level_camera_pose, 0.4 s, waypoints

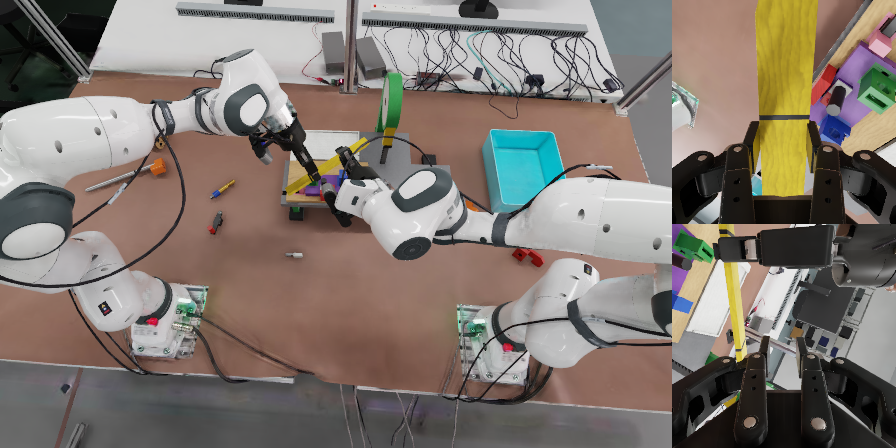R 22 701 502, -34 38 86, -39 -89 23, 26. L -57 797 513, 40 89 -23, -38 39 84, 37. Camera 1113, 1 91 41, 100 -1 0
R505675376466538586461411523026 L486699378540589477462539584037

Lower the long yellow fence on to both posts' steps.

R505677372462540584460412524026 L486699378540589477462539584000
